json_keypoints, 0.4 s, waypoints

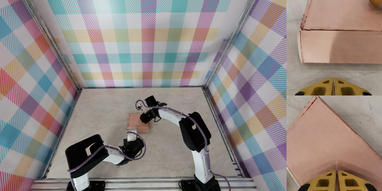R 399 0 54, 18 51 -84, 68 -68 -26, 0. L 290 64 19, 84 -4 -55, -4 -100 1, 0. Camera -56 -8 860, 64 0 -77, -1 -100 -1
{"right": {"points": [377.7, -60.9, 155.5, 392.5, 6.9, 57.1, 406.2, -6.7, 51.8]}, "left": {"points": [189.5, 68.7, 84.7, 289.5, 54.3, 19.2, 290.3, 74.3, 19.1]}}

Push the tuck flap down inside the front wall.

{"right": {"points": [376.8, -61.0, 150.5, 389.7, 5.9, 51.3, 403.3, -7.8, 45.8]}, "left": {"points": [196.1, 67.9, 78.4, 298.1, 55.7, 15.7, 298.6, 75.7, 15.8]}}
